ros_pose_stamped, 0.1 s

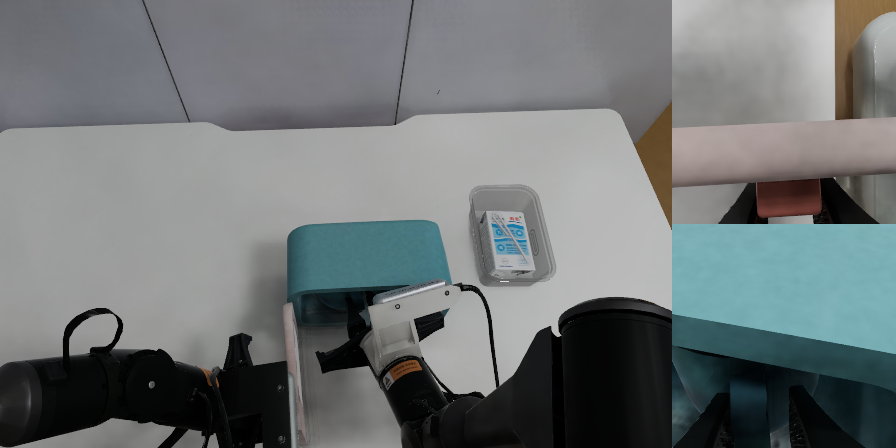R 238 -78 99, 84 27 -47, 29 -96 -2, 22. L 101 33 98, -3 -49 -87, -100 -4 6, 19. Camera 11 -30 720, 49 -3 -87, -6 -100 0
right_pose: {position: {x: 0.2377, y: -0.0779, z: 0.0992}, orientation: {x: -0.849, y: -0.121, z: -0.507, w: 0.084}}
right_gripper: {position: 0.0225}
left_pose: {position: {x: 0.1014, y: 0.0330, z: 0.0984}, orientation: {x: 0.701, y: -0.665, z: 0.164, w: 0.197}}
left_gripper: {position: 0.0189}

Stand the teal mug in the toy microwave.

right_pose: {position: {x: 0.2370, y: -0.0974, z: 0.0957}, orientation: {x: -0.862, y: -0.102, z: -0.492, w: 0.061}}
right_gripper: {position: 0.0221}
left_pose: {position: {x: 0.1014, y: 0.0331, z: 0.0981}, orientation: {x: 0.701, y: -0.666, z: 0.163, w: 0.196}}
left_gripper: {position: 0.0171}
